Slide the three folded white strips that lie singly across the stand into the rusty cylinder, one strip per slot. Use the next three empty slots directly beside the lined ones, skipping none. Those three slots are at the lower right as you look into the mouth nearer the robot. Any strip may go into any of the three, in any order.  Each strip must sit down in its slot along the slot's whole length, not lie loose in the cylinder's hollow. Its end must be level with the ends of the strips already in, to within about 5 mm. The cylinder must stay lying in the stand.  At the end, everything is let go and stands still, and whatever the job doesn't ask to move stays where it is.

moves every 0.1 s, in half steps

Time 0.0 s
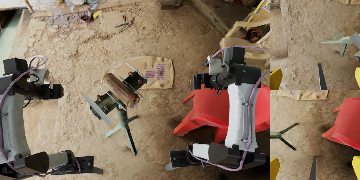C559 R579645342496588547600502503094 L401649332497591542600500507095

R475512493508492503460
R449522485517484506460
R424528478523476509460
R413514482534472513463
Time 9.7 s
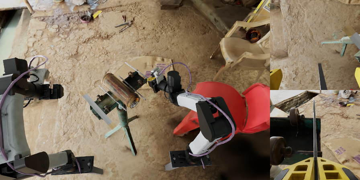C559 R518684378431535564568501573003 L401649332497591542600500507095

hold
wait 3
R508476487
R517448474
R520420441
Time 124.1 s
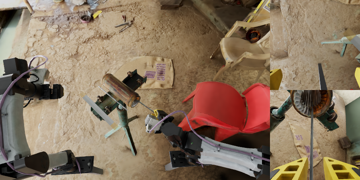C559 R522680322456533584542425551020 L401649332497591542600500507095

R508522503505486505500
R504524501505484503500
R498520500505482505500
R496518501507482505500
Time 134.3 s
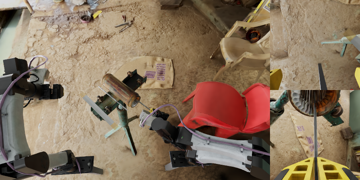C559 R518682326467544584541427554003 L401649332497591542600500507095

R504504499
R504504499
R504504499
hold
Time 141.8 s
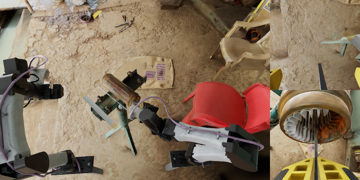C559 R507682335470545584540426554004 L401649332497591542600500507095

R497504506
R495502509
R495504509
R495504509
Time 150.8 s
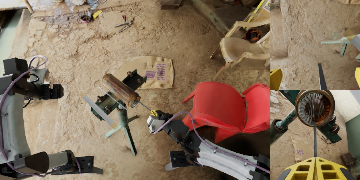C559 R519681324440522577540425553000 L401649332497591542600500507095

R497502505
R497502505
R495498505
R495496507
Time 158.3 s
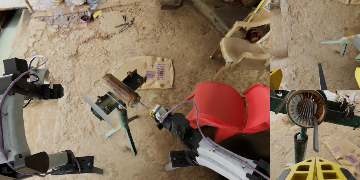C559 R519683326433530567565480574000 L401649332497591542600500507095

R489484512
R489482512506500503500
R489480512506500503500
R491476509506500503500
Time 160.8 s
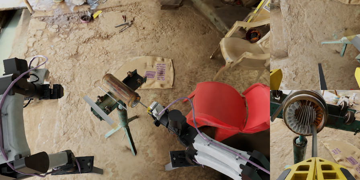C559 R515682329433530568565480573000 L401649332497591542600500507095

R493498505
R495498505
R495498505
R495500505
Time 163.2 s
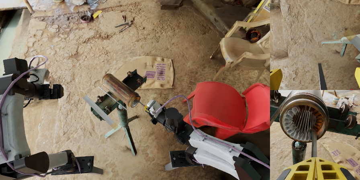C559 R512682332433529568565480573000 L401649332497591542600500507095

R494502503
R494502503
R494504503
R492500503
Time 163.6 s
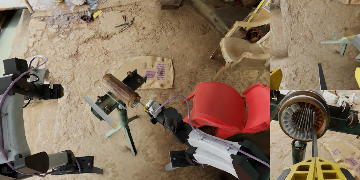C559 R512683332433530568565479573000 L401649332497591542600500507095

R493494505
R493492507
R493490507
R493492507
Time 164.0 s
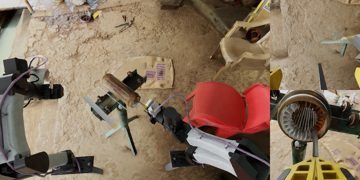C559 R511683333433530568565480573000 L401649332497591542600500507095

R491490507
R491490507
R493490507
R493490507
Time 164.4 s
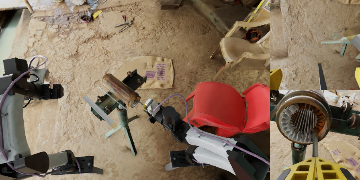C559 R510683334433530568565480573000 L401649332497591542600500507095

R493492505
R493492507
R493492507
R491492507
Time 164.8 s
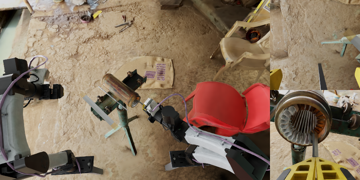C559 R509684334433530568565480573000 L401649332497591542600500507095

R491492507
R493492505
R493492505
R495492505
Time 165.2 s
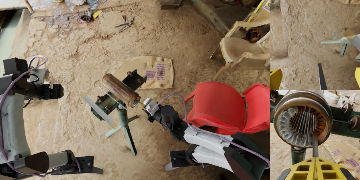C559 R509684335433530568565480573000 L401649332497591542600500507095

R495492505
R496492503
R496492503
R498492502
R498494502
R498494502
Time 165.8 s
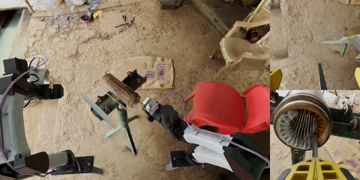C559 R508683335433530568565479573000 L401649332497591542600500507095

hold
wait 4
R500502500
R498502502
R497502505
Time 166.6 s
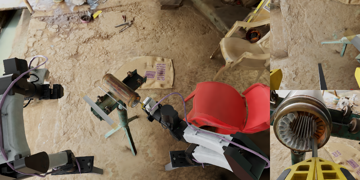C559 R508682336433529568565479573000 L401649332497591542600500507095

R495502505
R495498505
R495498505
R493498505
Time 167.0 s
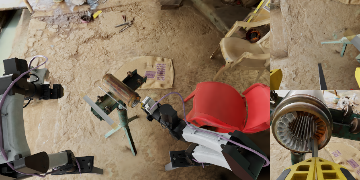C559 R507683336433530568565479573000 L401649332497591542600500507095

R493498505
R493498505
R493496505
R493498505
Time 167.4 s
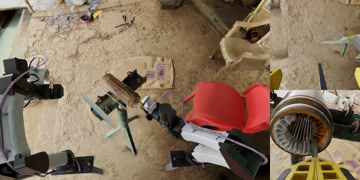C559 R506683337433530568565479573000 L401649332497591542600500507095

R494498503
R494498503
R494498503
R493500505
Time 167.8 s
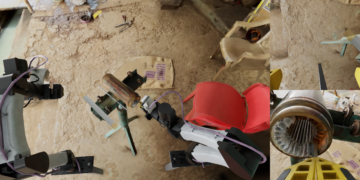C559 R506683338433530568565479573000 L401649332497591542600500507095

R493500505
R493500505
R492498503
R492498503
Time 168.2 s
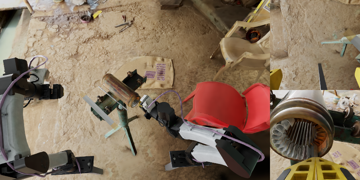C559 R505683339433530568565479573000 L401649332497591542600500507095

R494500503
R494500503
R492500503
R494500503
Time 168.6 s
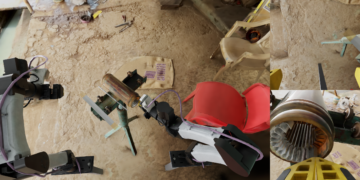C559 R504683339433529568565479573000 L401649332497591542600500507095

R496500501
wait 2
R498502500
R496500501
R496502501
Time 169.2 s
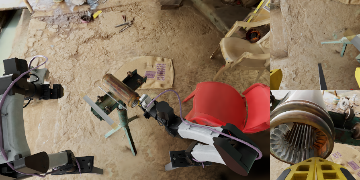C559 R504683340433529568565479573000 L401649332497591542600500507095

R496502501
hold
hold
hold
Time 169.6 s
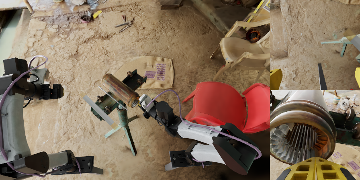C559 R503683340433529568565479573000 L401649332497591542600500507095

hold
R516498484500500500522
R532494465498500502522
R533486443491502505516
R525496432480502505500
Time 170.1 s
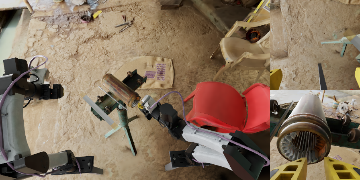C559 R505678337431524568566481573021 L401649332497591542600500507095

R516512437474502502500
R517536461473506494500
R518540471475508491500
R517532474477508493500
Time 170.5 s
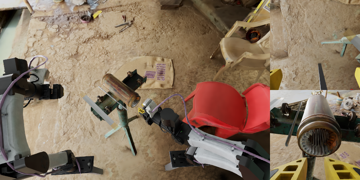C559 R505676328430528565566490575022 L401649332497591542600500507095

R514516472481506496500
R513506476484506500500
R510504483486506500500
R510506485488504498500
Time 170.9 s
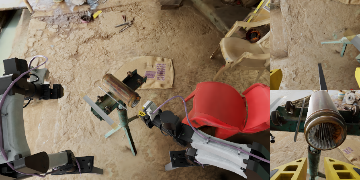C559 R506676325430531564566495575022 L401649332497591542600500507095

R510506485490504497500
R510502485490504499500
R508502487492504499500
R509504493494504499500
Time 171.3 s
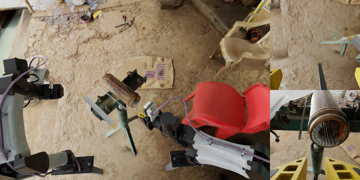C559 R506675322430533563566499575022 L401649332497591542600500507095

R510506497495504497500
R508506499497504496500
R508504499
R506502501
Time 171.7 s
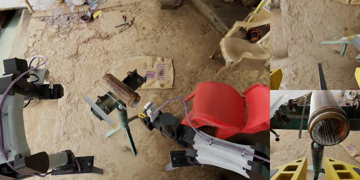C559 R506676322430534563567499574022 L401649332497591542600500507095

R508502501
R506502501
R504500501
hold
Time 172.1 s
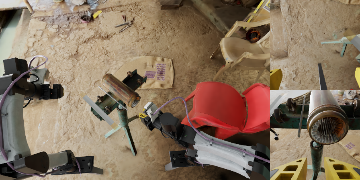C559 R506676322431534564568499574022 L401649332497591542600500507095

hold
hold
R488502500500512500500
R475502497500524500500
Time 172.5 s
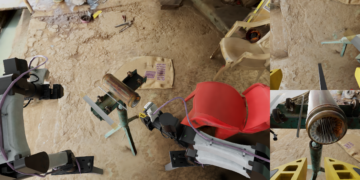C559 R506676321433535565569499572022 L401649332497591542600500507095

R463504497500536502500
R464498505503548504500
R474494514503554508500
R480484517506554511500
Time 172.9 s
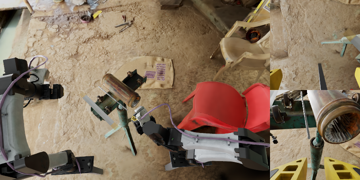C559 R498679319443539573578496563022 L401649332497591542600500507095

R488486518506548511500
R500492514505536507500
R503498510503530504500
R503504506502526502500
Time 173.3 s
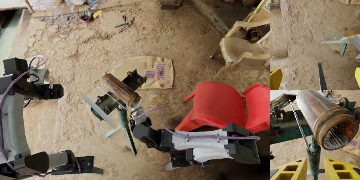C559 R495676320457534583589500546022 L401649332497591542600500507095

R496510503502524498500
R494514501501524496500
R496514501501524496500
R500512500501520496500
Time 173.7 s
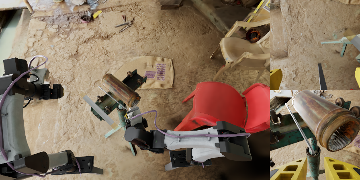C559 R492676320465533587593500537022 L401649332497591542600500507095

R508512499501514496500
R512514500501508494500
R512514500501504494500
R508512499501504494500
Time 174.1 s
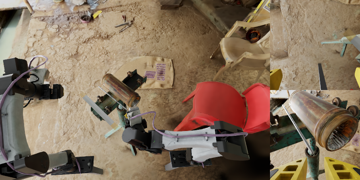C559 R493676321468533589594501534022 L401649332497591542600500507095

R508512499501502494500
R506512499501502494500
R504510497
R504510497
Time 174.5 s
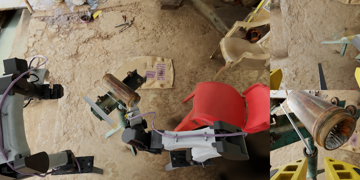C559 R493677321469533589594499533022 L401649332497591542600500507095

R502508498
R502506500
R502506500
R502504500
R502504500
R502504500
hold
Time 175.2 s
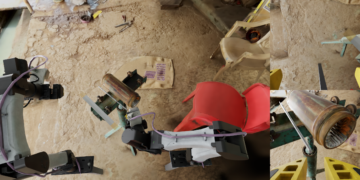C559 R493677320470533589594498533022 L401649332497591542600500507095

hold
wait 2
R491510509500490500500
R483522521500478500500
R471522526500474500500
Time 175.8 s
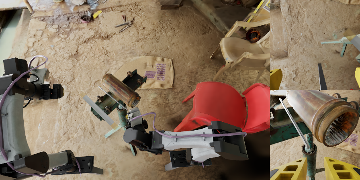C559 R494681322468534588593496536022 L401649332497591542600500507095

R460510530498474502500
R449494523501478506500
R450488519501482508500
R454484518501488508500
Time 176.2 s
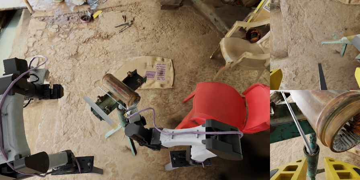C559 R490685325462536585591495542022 L401649332497591542600500507095

R456478520501490508500
R462472515501492510500
R469470512501494510500
R470474502501490508500
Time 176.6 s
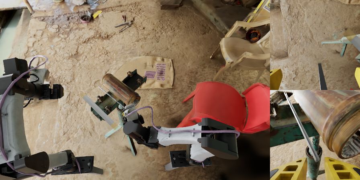C559 R488684327461536585590496543022 L401649332497591542600500507095

R467476494501488508500
R464476489501484508500
R460476487501484508500
R457476484501482508500
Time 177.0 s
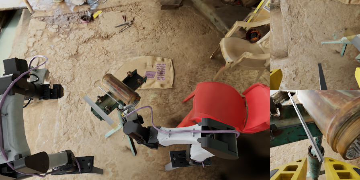C559 R487684326459536583589496546022 L401649332497591542600500507095

R457478480503482508500
R455476480503480508500
R457476480501482508500
R464478485501484506500
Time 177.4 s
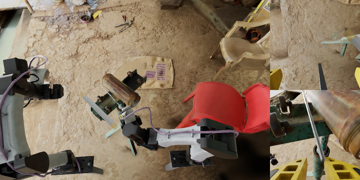C559 R484684323454536581586496551022 L401649332497591542600500507095

R468478490501488506500
R480476489501490508500
R488476487501492508500
R496476484501492508500
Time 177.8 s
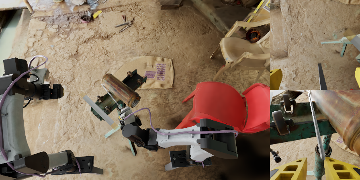C559 R483685322452536580585496552022 L401649332497591542600500507095

R496476488501492508500
R502478488501494508500
R504480487501494506500
R506482485501494506500
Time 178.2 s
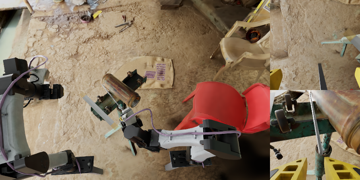C559 R484684321451536580585497553022 L401649332497591542600500507095

R508480487501496506500
R507482491501496506500
R503484494
R501486496
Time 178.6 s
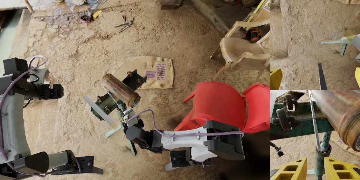C559 R486684319450535579584497554022 L401649332497591542600500507095

R497484496
R497484496
R497484496
R498486498
R498492498
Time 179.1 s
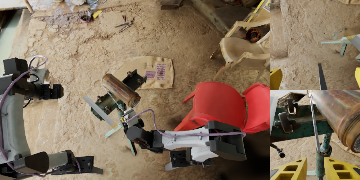C559 R486682319450534579584498554022 L401649332497591542600500507095

R498496498
hold
hold
R506480499500488498491
R516460500500480498491
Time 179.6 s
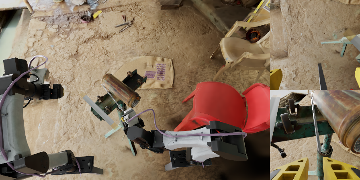C559 R486680319447534578583499556016 L401649332497591542600500507095

R516462502500482498495
R511482505499488496500
R502514500499492490500
R500526500498494488500
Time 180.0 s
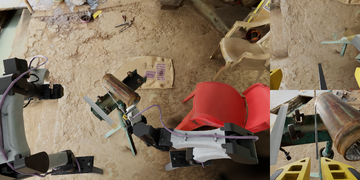C559 R487674318442532575579501561013 L401649332497591542600500507095

R501520504499498492500
R501518504499500492500
R501514506
R501510504
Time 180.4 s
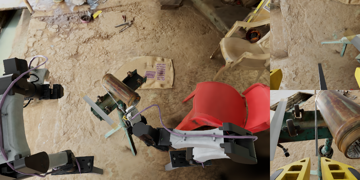C559 R487677319442535574579499562013 L401649332497591542600500507095

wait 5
R498496500
R498496500
R498496500
R498496500
R498494500
R498494500
R498494500
R498494500
R498494500
R500496500
hold
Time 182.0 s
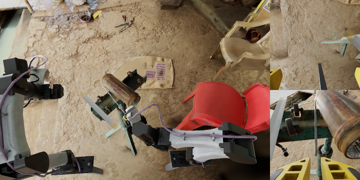C559 R487677319443535574579498562013 L401649332497591542600500507095

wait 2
R487506520
R477512536
R475512536
R472506530
